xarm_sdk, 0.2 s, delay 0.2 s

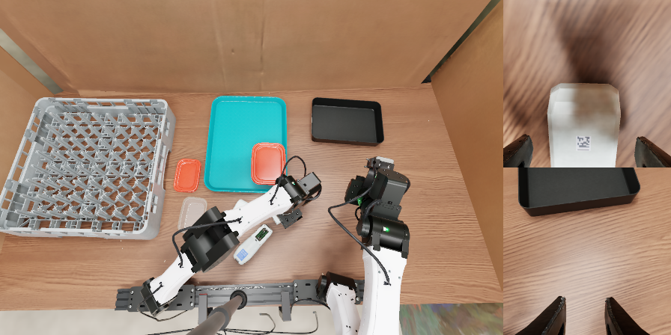R 286 -341 234, 68 -22 -70, -29 -96 2, 21. L 250 -135 27, 0 1 -100, -85 -52 0, 63. Camera 54 -33 945, 37 0 -93, -4 -100 -1
right.set_servo_cartesian([285.6, -340.9, 234.2, 178.5, -45.5, -15.8])
right.set_gripper_position(192)
left.set_servo_cartesian([249.6, -135.3, 26.8, -179.8, 0.3, -58.4])
left.set_gripper_position(573)

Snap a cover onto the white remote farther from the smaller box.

right.set_servo_cartesian([285.7, -340.7, 234.2, 178.5, -45.5, -15.8])
right.set_gripper_position(201)
left.set_servo_cartesian([249.5, -133.2, 16.8, -179.7, 1.0, -58.6])
left.set_gripper_position(576)
